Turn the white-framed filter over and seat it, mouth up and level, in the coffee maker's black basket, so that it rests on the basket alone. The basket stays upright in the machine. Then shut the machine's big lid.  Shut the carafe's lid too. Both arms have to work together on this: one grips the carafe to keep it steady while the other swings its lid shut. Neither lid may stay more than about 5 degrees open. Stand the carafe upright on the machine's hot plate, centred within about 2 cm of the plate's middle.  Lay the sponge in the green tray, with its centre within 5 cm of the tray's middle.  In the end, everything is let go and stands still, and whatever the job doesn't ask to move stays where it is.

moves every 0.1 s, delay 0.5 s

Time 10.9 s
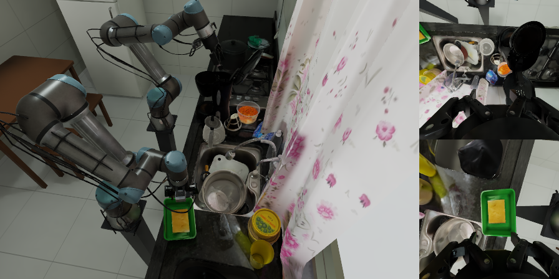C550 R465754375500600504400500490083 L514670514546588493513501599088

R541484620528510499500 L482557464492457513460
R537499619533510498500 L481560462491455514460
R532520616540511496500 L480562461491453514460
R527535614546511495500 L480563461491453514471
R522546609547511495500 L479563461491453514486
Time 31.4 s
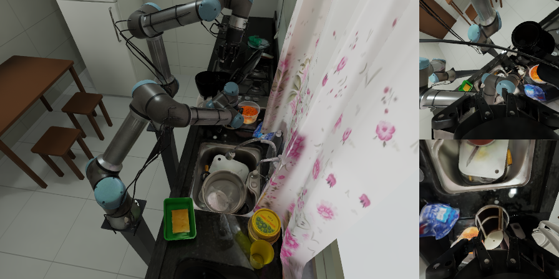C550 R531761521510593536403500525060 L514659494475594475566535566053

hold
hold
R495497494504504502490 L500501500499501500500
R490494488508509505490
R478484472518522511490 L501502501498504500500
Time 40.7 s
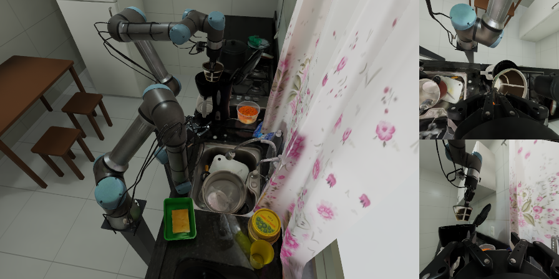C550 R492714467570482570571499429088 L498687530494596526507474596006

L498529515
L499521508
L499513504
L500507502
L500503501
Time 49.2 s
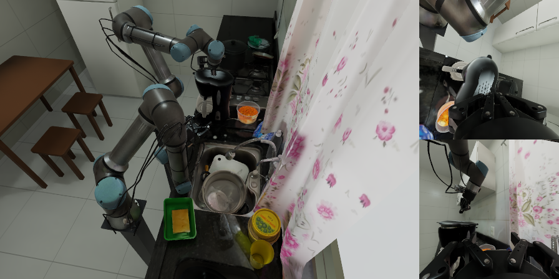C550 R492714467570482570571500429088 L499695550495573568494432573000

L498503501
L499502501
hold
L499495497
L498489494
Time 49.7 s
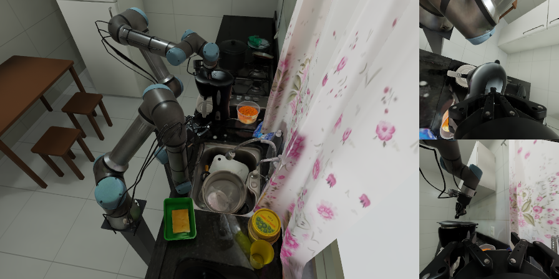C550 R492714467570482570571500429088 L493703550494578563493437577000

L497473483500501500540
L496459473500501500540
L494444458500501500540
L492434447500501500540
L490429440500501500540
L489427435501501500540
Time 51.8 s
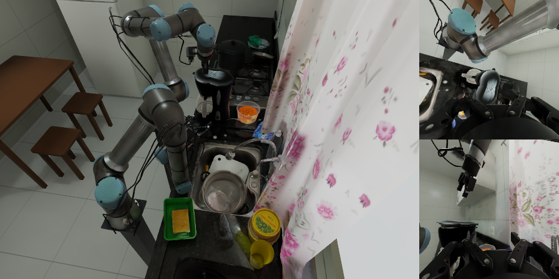C550 R492714467570482570571500429088 L489671524494578562493437578088

hold
hold
hold
hold
hold
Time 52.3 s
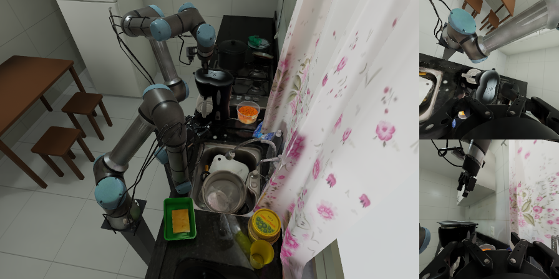C550 R492714467570482570571500429088 L489671523495578562493437578088

hold
hold
hold
hold
hold
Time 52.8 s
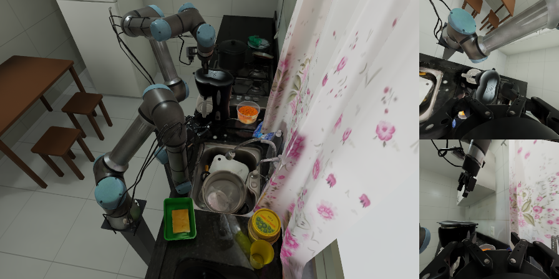C550 R492714467570482570571500429088 L489671523495578562493437578088

done
